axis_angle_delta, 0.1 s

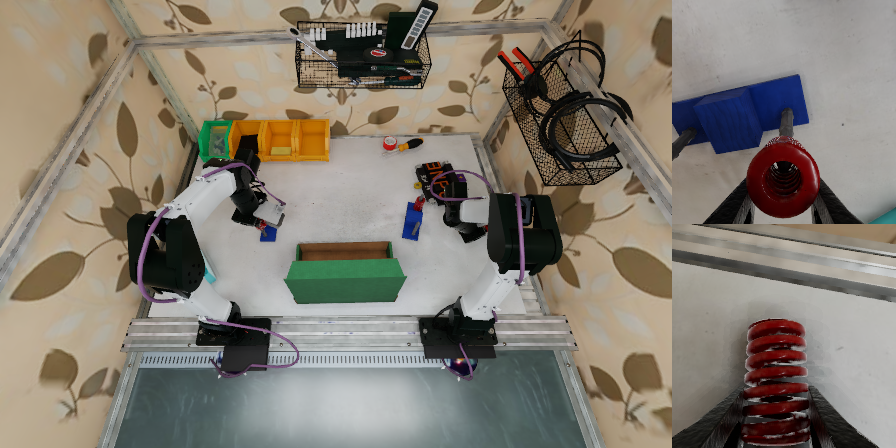R 313 -439 18, 15 -69 -71, -98 -22 0, 30. L 304 257 115, 5 0 -100, -96 27 -4, 28. Camera -114 -4 840, 49 3 -87, 0 -100 -4

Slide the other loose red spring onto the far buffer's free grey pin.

right position: 0.1 0.5 1.8; rotation: 0.98 0.06 0.18 1.8; gripper: 0.0
left position: 0.0 0.0 0.0; gripper: 0.0
